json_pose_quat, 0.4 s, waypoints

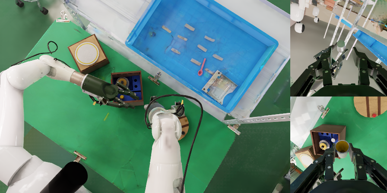R 470 -74 330, 18 21 -96, -72 -64 -28, 29. L 442 2 305, 24 -97 -3, 90 24 -36, 44. Camera 329 -141 1539, 13 10 -99, 60 -80 0
{"right": {"position": [0.470, -0.074, 0.330], "rotation": [0.135, -0.904, 0.404, -0.042], "gripper": 0.029}, "left": {"position": [0.442, 0.002, 0.305], "rotation": [0.462, 0.329, 0.637, -0.523], "gripper": 0.044}}

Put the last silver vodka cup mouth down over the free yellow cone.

{"right": {"position": [0.463, -0.077, 0.328], "rotation": [0.127, -0.899, 0.417, -0.039], "gripper": 0.016}, "left": {"position": [0.441, -0.007, 0.309], "rotation": [0.461, 0.320, 0.634, -0.532]}}
